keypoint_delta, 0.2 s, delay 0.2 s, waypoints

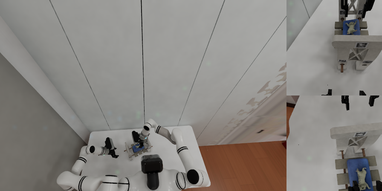R -63 1185 440, -26 96 -8, -31 0 95, 41. L -273 1209 378, 34 91 23, 40 8 -91, 62. Camera 1355, -2 75 66, 100 2 0

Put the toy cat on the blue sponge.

R553434523505500482495499522 L500500502501500498501501498
